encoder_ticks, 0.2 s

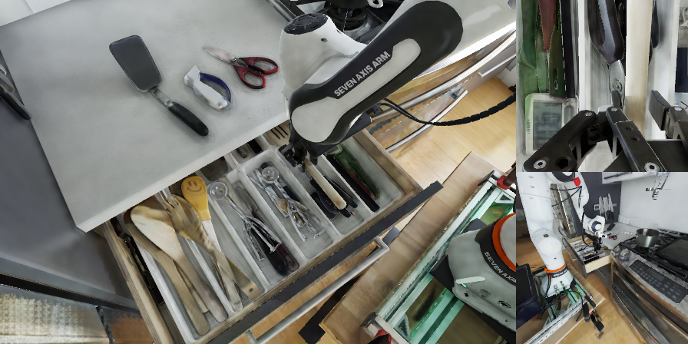R joints 0 12 12 -142 4 142 17, 402 103 -94, -23 4 -97, 16 99 0, 34. Camera 209 442 591, 33 -31 -89, -68 -73 0
2050,2181,2182,429,2092,3667,2240,34

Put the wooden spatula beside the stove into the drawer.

2053,2176,2181,427,2092,3664,2241,0
